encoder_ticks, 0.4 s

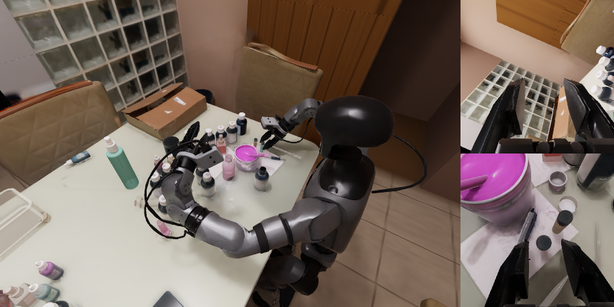R joints -34 -78 13 -22 72 58 19, 290 -161 43, 45 47 -76, 71 -70 -1, 35. L joints -75 65 -48 40 -47 -60 -45, 358 113 267, 34 -92 20, -27 -30 -91, 42. Camera 22 442 654, 41 -57 -72, -81 -59 0
1664,1158,2196,1794,2863,2713,2264,35,1190,2784,1502,2506,1513,1365,1531,42

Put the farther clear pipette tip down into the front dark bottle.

1651,1140,2183,1792,2885,2728,2270,36,1190,2784,1502,2506,1513,1365,1531,42
